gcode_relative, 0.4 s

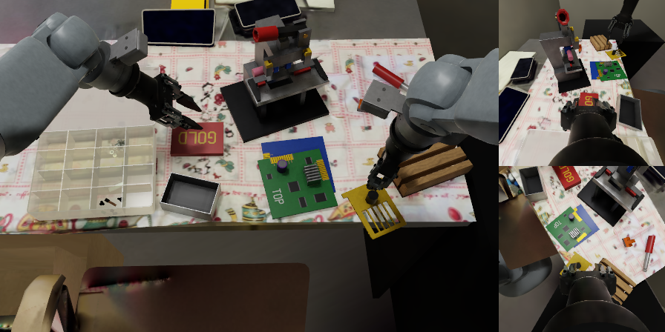R 512 -253 64, 12 5 -99, 83 -55 8, 60. L 659 77 66, 3 -62 -79, -100 -3 -2, 42. Camera 111 13 876, 47 -3 -88, -7 -100 0

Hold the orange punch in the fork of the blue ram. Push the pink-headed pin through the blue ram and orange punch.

T1 G91 G1 X26.9 Y-3.5 Z8.6 A5.8 B-9.4 C-12.6 S59.8
T2 G91 G1 X17.8 Y-36.0 Z35.4 A-14.0 B-1.0 C7.1 S37.8
